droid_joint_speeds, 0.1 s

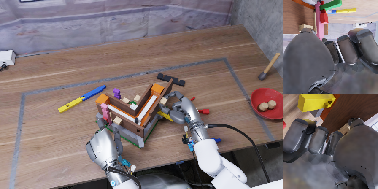R joints -84 -22 -18 -126 -15 -21 -24, 486 -95 148, 63 67 -38, -72 70 4, 24, tips -31 -141 247, -30 -175 249, -8 -135 151, 11 -139 143, 32 -146 135. L joints 86 16 41 -127 68 54 28, 421 120 158, 77 -18 -61, 54 70 47, 26, tips -21 150 239, -20 183 240, 0 141 147, 18 144 139, 35 150 128. Camera 48 86 883, 55 -12 -83, -21 -98 0

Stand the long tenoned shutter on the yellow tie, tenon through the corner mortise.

[0.06, 0.03, -0.04, 0.12, -0.01, 0.05, -0.03, 1.00, 0.000, 0.000, 0.000, 0.000, 0.000, 0.000, 0.000, 0.000, 0.000, 0.000, 0.000, 0.000, 0.000, 0.000, 0.000, 0.00, 0.00, 0.00, 0.00, 0.00, 0.00, 0.00, 0.74, 0.000, 0.000, 0.000, 0.000, 0.000, 0.000, 0.000, 0.000, 0.000, 0.000, 0.000, 0.000, 0.000, 0.000, 0.000]
